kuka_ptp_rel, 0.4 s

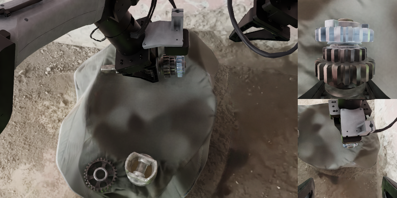R joints 14 111 112 -80 -31 -67, 368 -125 220, 3 53 -84, 100 -9 -2, 73. L joints -31 135 106 -53 25 54, 379 2 17, -11 -43 -90, -99 -3 14, 39. Camera 25 -15 702, 39 3 -92, 4 -100 -2

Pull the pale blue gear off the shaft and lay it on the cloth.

R: GRIP(72.5)
L: PTP_REL {A1 0.25, A2 0.56, A3 -0.34, A4 -0.28, A5 -0.38, A6 -0.12}
L: GRIP(0.0)
